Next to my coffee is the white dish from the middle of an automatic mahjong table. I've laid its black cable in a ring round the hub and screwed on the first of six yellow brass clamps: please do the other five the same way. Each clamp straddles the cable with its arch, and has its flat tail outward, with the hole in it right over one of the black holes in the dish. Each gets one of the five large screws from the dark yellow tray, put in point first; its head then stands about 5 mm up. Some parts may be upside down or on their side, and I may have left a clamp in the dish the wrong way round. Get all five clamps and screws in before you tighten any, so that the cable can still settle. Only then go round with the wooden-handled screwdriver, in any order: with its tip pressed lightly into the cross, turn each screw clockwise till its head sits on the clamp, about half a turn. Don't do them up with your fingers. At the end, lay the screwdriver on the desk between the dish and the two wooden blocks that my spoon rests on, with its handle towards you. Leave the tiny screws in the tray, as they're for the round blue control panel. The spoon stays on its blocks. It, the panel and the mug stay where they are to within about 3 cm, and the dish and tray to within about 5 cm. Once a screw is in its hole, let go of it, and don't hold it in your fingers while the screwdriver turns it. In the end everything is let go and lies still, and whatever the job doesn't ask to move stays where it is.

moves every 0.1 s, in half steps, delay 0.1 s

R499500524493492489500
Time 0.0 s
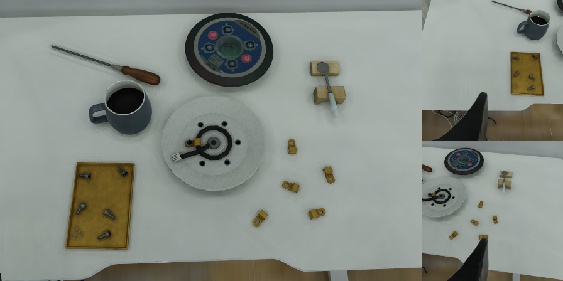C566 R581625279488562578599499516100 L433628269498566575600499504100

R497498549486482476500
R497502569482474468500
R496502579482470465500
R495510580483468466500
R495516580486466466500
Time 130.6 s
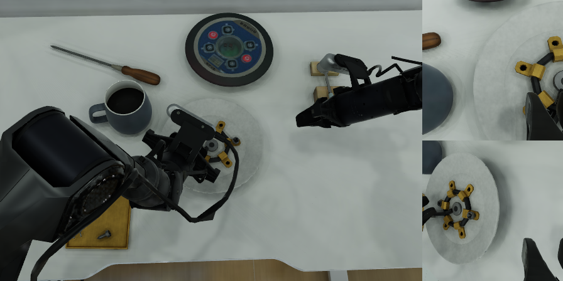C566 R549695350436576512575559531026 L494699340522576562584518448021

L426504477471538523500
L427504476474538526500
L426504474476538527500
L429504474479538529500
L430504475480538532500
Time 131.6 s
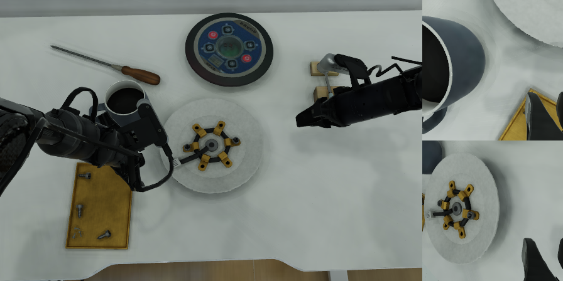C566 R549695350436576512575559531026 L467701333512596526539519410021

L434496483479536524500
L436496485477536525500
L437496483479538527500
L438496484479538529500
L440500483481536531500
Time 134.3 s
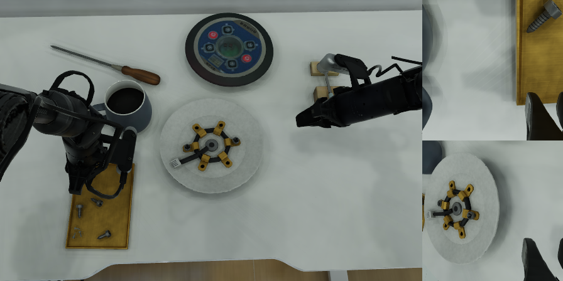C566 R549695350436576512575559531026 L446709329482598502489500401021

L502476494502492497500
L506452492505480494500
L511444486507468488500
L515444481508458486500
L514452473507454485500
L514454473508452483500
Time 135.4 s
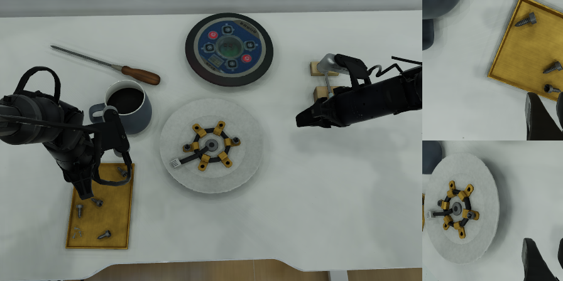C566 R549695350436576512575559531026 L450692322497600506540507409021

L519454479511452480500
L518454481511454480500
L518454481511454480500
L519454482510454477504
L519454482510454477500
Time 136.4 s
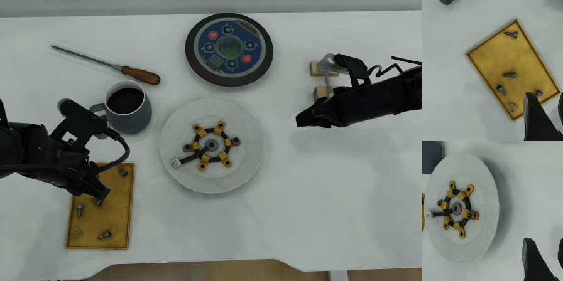C566 R549695350436576512575559531026 L455677315512597520583501444025

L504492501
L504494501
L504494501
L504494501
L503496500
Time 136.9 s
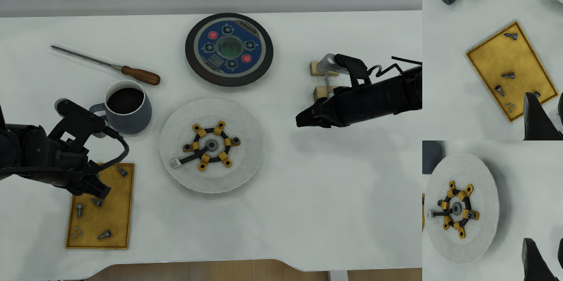C566 R549695350436576512575559531026 L455676315513597521585500447025

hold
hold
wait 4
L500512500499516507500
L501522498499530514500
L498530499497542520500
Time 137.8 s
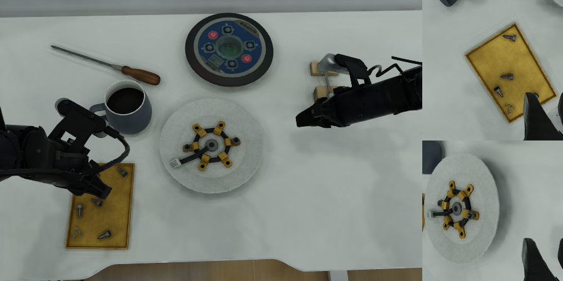C566 R549695350436576512575559531026 L455676315513597521583501445025

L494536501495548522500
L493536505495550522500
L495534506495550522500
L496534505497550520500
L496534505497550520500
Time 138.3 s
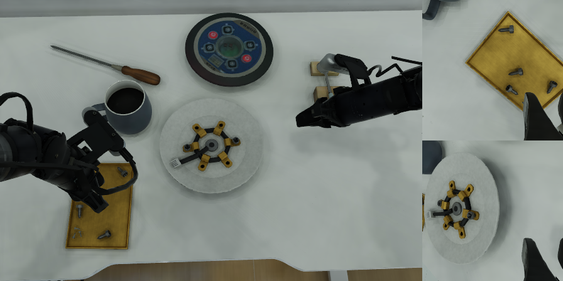C566 R549695350436576512575559531026 L455683314505599515559509420025

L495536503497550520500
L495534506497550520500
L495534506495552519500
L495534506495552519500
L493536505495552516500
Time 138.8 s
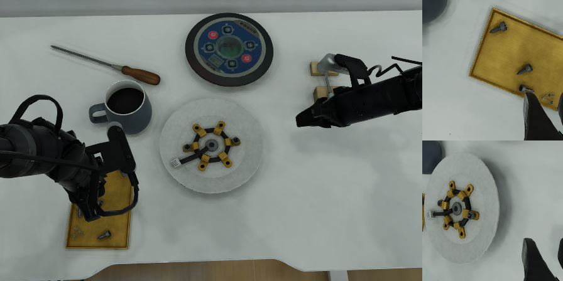C566 R549695350436576512575559531026 L455690314497599512528512405025

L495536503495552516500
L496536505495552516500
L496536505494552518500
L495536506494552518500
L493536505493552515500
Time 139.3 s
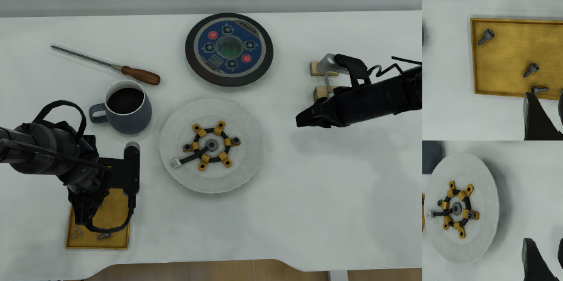C566 R549695350436576512575559531026 L454696314491599510494510401025

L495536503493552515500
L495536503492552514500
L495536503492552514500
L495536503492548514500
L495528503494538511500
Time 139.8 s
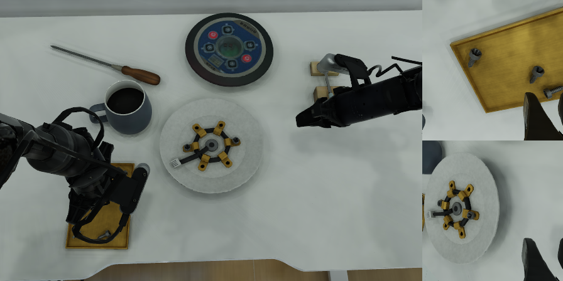C566 R549695350436576512575559531026 L453703314486599509461503408025

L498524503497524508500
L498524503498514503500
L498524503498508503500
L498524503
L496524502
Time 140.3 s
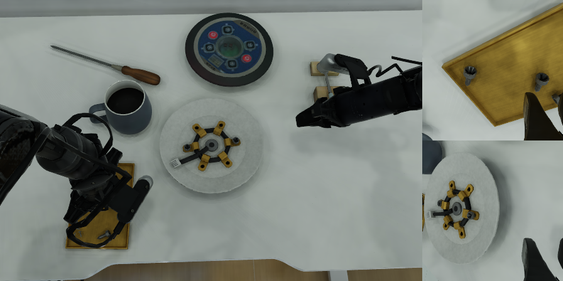C566 R549695350436576512575559531026 L453707314485598509452501412025

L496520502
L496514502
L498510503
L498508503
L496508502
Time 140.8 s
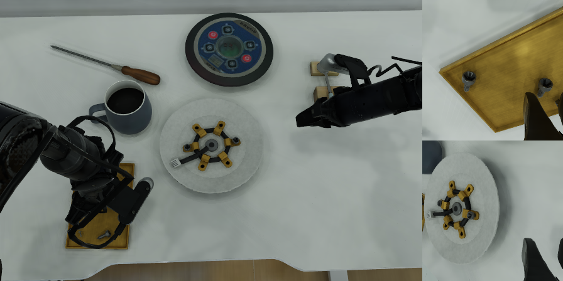C566 R549695350436576512575559531026 L453708314485598509452501413025

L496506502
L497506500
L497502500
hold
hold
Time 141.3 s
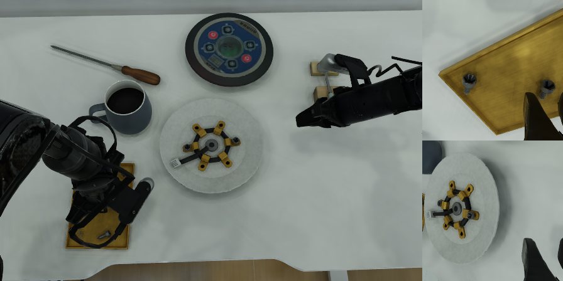C566 R549695350436576512575559531026 L453709314485598509451500413025

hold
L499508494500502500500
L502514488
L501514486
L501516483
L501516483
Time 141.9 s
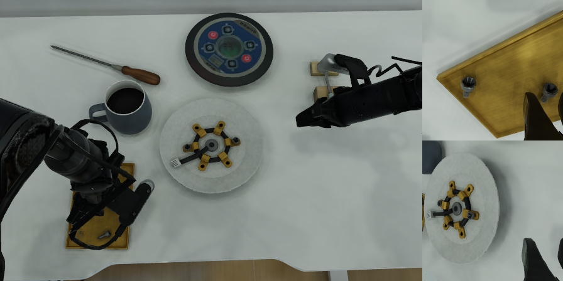C566 R549695350436576512575559531026 L453711314484598510450501413025

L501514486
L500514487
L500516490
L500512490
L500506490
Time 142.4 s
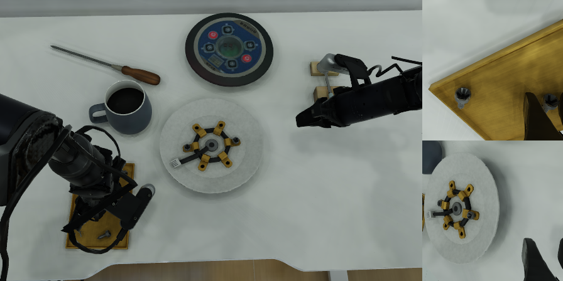C566 R549695350436576512575559531026 L453714313484598510450500413025

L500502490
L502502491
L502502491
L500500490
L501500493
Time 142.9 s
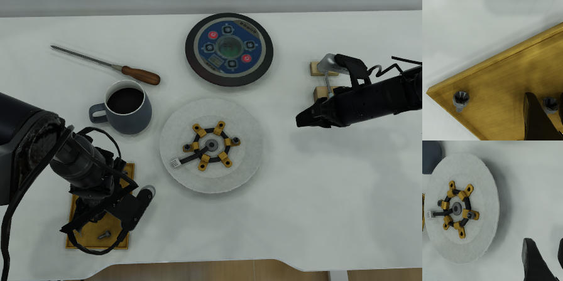C566 R549695350436576512575559531026 L454714313484598510450501413025

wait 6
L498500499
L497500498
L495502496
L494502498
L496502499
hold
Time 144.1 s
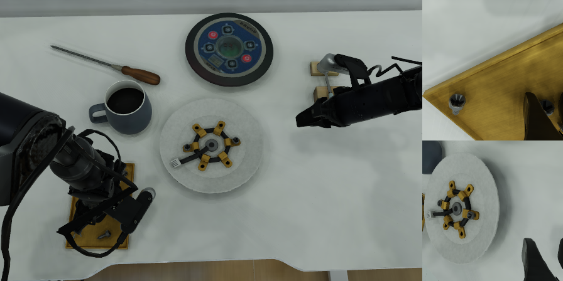C566 R549695350436576512575559531026 L454714312484598510450501413025

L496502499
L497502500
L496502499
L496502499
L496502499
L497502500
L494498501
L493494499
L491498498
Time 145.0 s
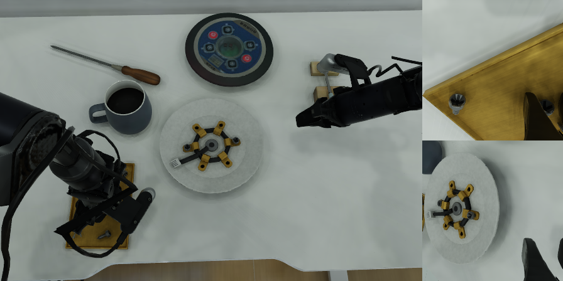C566 R549695350436576512575559531026 L454714312485598509450500414025

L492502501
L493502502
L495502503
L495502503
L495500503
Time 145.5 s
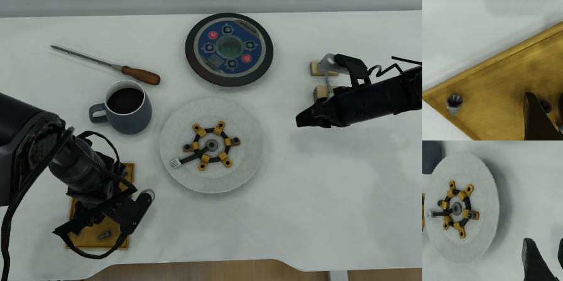C566 R549695350436576512575559531026 L453714311485598510449500414025

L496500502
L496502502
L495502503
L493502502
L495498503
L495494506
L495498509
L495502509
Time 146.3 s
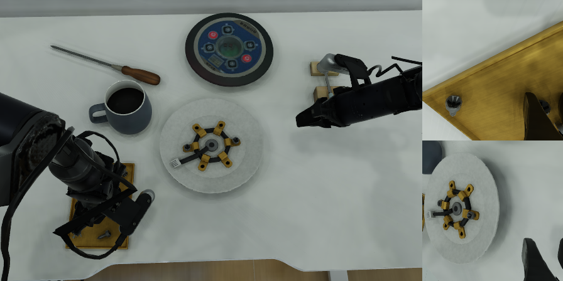C566 R549695350436576512575559531026 L453714311484598509449500414025

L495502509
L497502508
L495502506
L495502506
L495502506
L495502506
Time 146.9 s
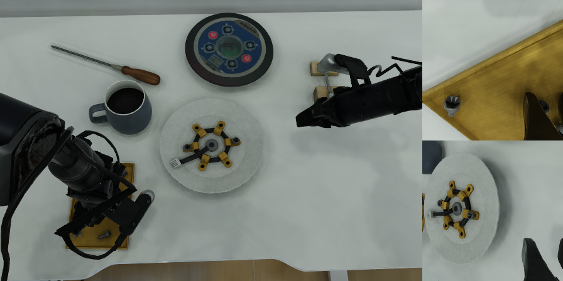C566 R549695350436576512575559531026 L453714311485598509449500414025

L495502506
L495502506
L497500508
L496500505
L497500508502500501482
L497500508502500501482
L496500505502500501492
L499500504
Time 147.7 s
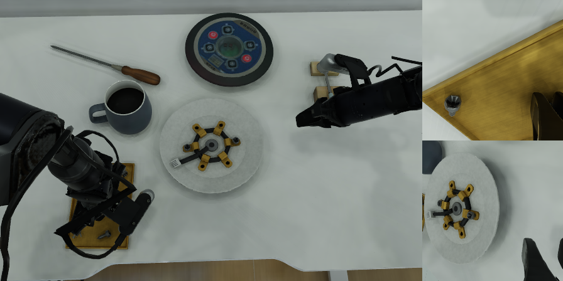C566 R549695350436576512575559531026 L453714311485598509449500414012

hold
hold
L500474500
L500448497
L498420496498500499490
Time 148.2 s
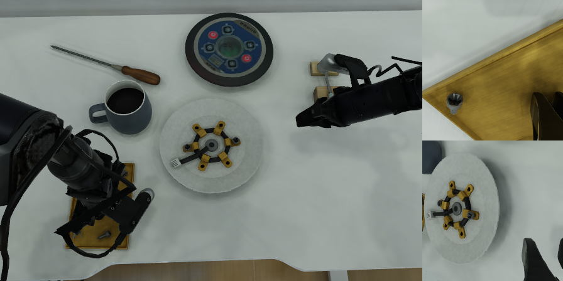C566 R549695350436576512575559531026 L453713312485598509449501414012

L499404492
L507422491499490492504
L517444495502478484500
L526470503507468478490
L531484509510464475490
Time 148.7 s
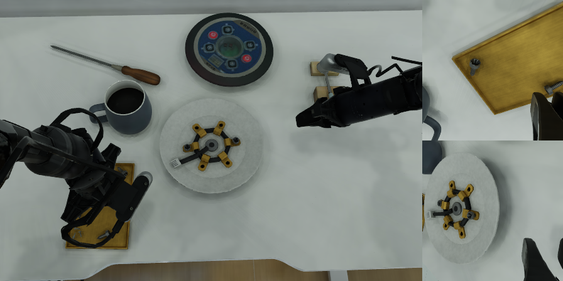C566 R549695350436576512575559531026 L455698313490599510457505410012

L536490513512462472504
L541490520515460471500
L542490521516458470490
L541490522515458468490
L541490522513458467504
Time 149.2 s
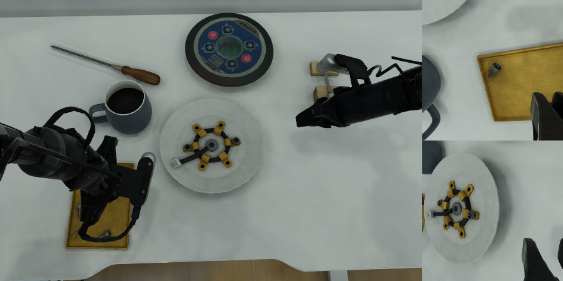C566 R549695350436576512575559531026 L462698317504598518485518403012

L543490524512460469500
L543492524510458467490
L542494521508458468490
L542496518506460467504
L546496516505464465500
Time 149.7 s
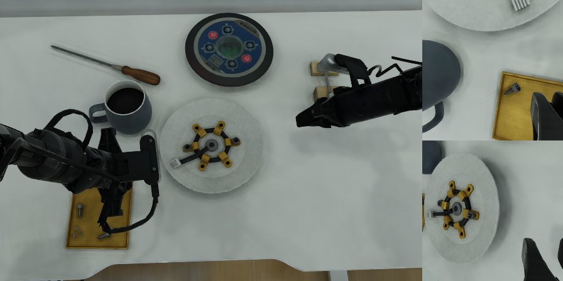C566 R549695350436576512575559531026 L470696322517594528518525405012

L548496517505466465490
L549496516505464465490
L550494517505464465504
L552494521507462465500
L553494524507462465490
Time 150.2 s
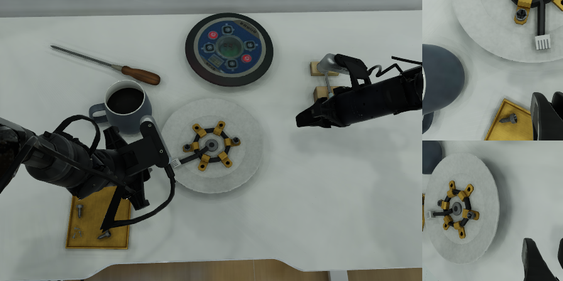C566 R549695350436576512575559531026 L478696327529588537546521414012

L551492525509462466490
L554490528510462465504
L556488532513462464500
L558486536516462464490
L557484538517462465490
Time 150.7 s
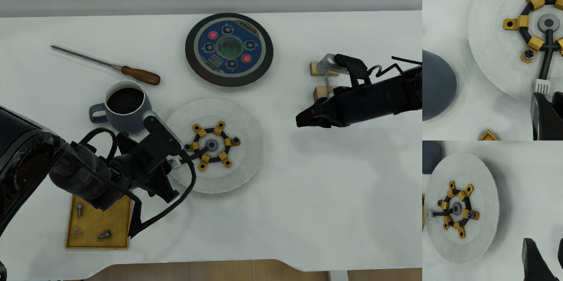C566 R549695350436576512575559531026 L487697331536579550570512430012

L559484539517464465504
L559484539520464465500
L559482539523464465490
L557482538525464466490
L553480537525466466504
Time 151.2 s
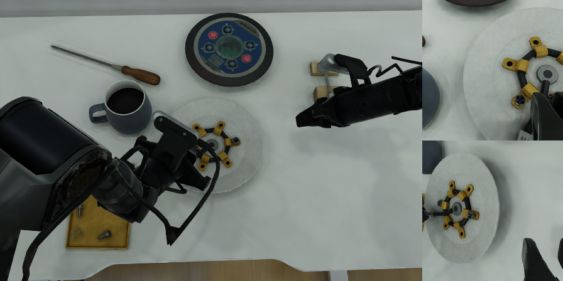C566 R549695350436576512575559531026 L498697338537564567587502450012

L548480533525470469500
L536480526520476475490
L531482522519480479490
L528482520518484481504
L525482517516486482500
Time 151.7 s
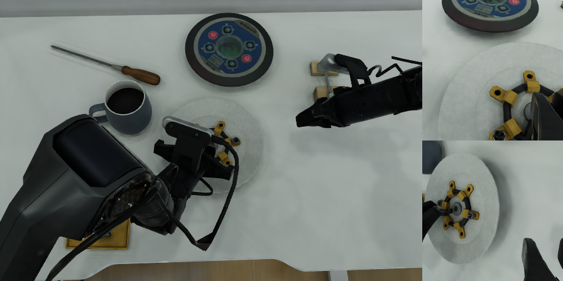C566 R549695350436576512575559531026 L505696342534550580593493464012

L522482515515488484490
L520482513514488486490
L518486512513490487504
L520488511513490487500
L517488508512492489490
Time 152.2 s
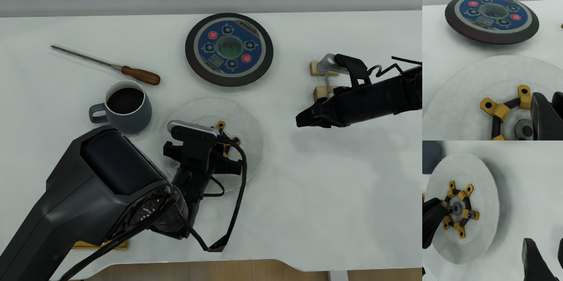C566 R549695350436576512575559531026 L508696345532543585595489470012

L513486506509494492490
L509486505508496493504
L506484502507498495500
L506484502505498497490
L507486501
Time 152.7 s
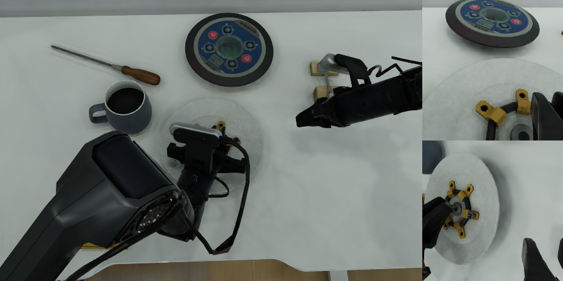C566 R549695350436576512575559531026 L509697345531540587595487473012

L507486501505500497504
L507486501
L504490501504500498490
L502494501
L502496501500500500504
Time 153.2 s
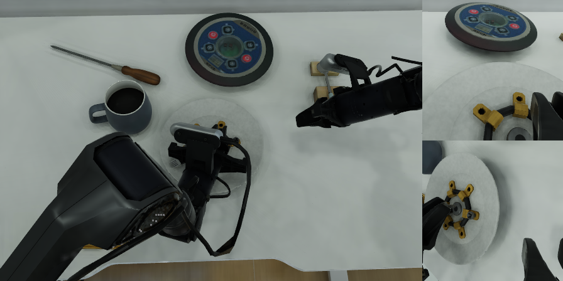C566 R549695350436576512575559531026 L510695345531538587595486472012

hold
L500498500500500500490
L500498516
L500496528500500500504
L499498527
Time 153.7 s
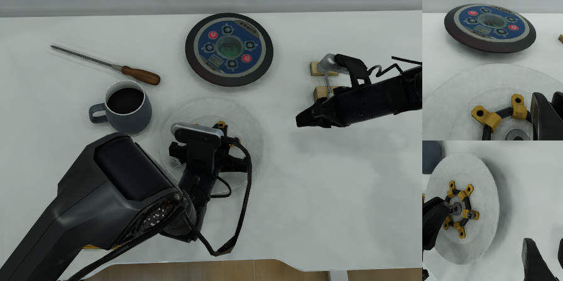C566 R549695350436576512575559531026 L511694347531536588595485473012

L496504528499500502490
L496506525
L499506524498502503504
L496510518
L497516513496502505490
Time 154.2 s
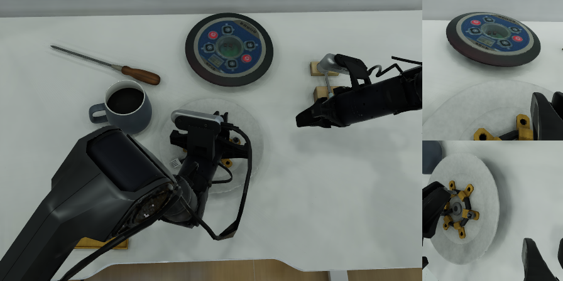C566 R549695350436576512575559531026 L510693352530536588595484474012

L496522512
L497522508498502503504
L493526505
L495528503495502503490
L495524503
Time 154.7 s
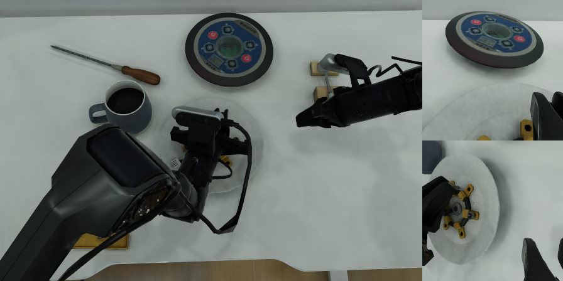C566 R549695350436576512575559531026 L510695354530536588595485473012

L496518502498502503504
L494516501
L496514499498502503490
L494512501
L494512501498500503504
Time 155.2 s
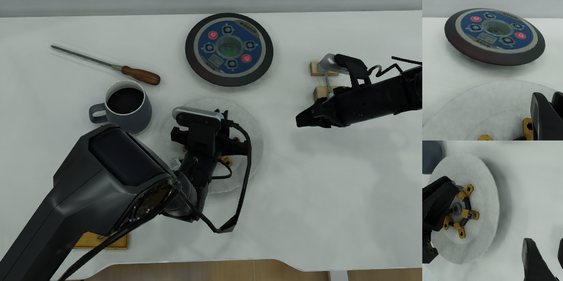C566 R549695350436576512575559531026 L510696354531536588595485473012

L494510501
L497508500497500500490
L498504499
L500502500500500500504
hold
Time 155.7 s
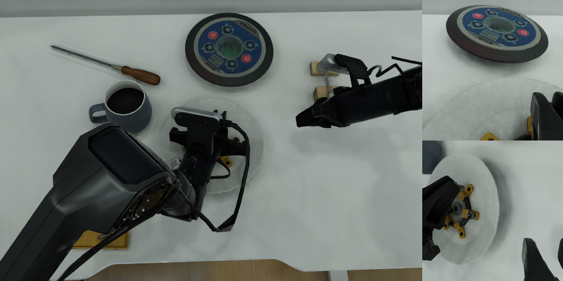C566 R549695350436576512575559531026 L510697354530537588595485473012

L501500498500500500490
hold
L500498500500500500504
L501502498
L502504497500500500490
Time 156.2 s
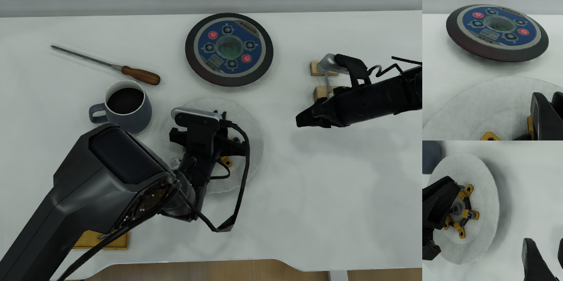C566 R549695350436576512575559531026 L510698354530538588595485473012

L504506495
L504508495500500500504
L505508497
L505508497501500498490
L505506497
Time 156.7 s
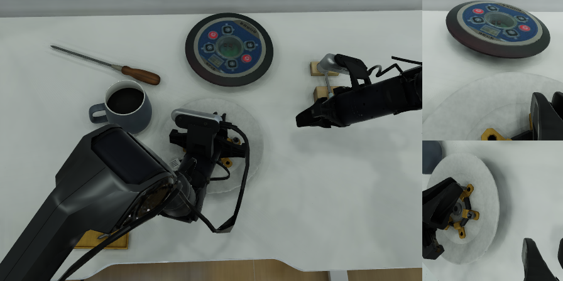C566 R549695350436576512575559531026 L510700354530538587595486473012

L505506497501500498504
L504504498
L504506498503500500490
L502504497
L502502497501500498504
